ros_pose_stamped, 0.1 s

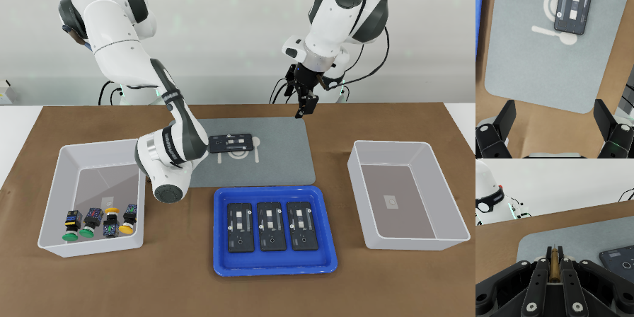R 356 -169 47, -91 2 -41, 9 99 -14, 11. L 378 166 197, -2 -17 -99, -97 -24 6, 87. Camera 1037 -33 853, -58 3 -81, 3 100 2
right_pose: {position: {x: 0.3560, y: -0.1691, z: 0.0470}, orientation: {x: -0.073, y: -0.837, z: 0.034, w: 0.542}}
right_gripper: {position: 0.0112}
left_pose: {position: {x: 0.3782, y: 0.1657, z: 0.1968}, orientation: {x: 0.786, y: -0.613, z: 0.043, w: 0.074}}
left_gripper: {position: 0.0874}

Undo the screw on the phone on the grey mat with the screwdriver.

right_pose: {position: {x: 0.3611, y: -0.1724, z: 0.0375}, orientation: {x: -0.078, y: -0.834, z: 0.042, w: 0.544}}
right_gripper: {position: 0.0000}
left_pose: {position: {x: 0.3800, y: 0.1649, z: 0.1948}, orientation: {x: 0.785, y: -0.613, z: 0.045, w: 0.074}}
left_gripper: {position: 0.0876}
